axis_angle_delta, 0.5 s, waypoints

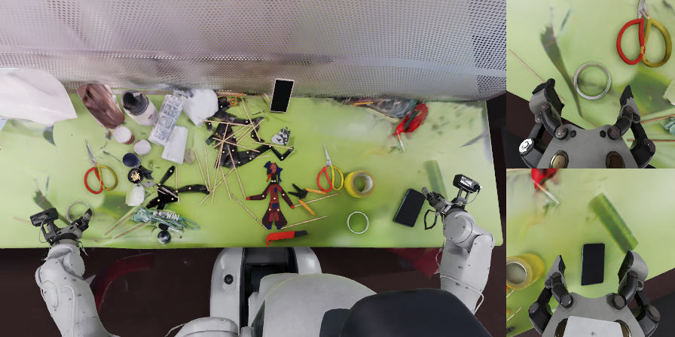R 322 -542 131, 51 -27 -82, -46 -89 0, 104. L 259 767 50, 60 31 -74, 41 -91 -5, 109. Camera 294 195 1110, 13 -7 -99, -1 -100 7

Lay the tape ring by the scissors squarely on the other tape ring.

right position: -0.1 0.0 -0.1; rotation: -0.65 -0.60 -0.47 0.1; gripper: 10.3
left position: 0.6 0.0 -0.2; rotation: 0.19 0.19 -0.96 2.7; gripper: 10.4
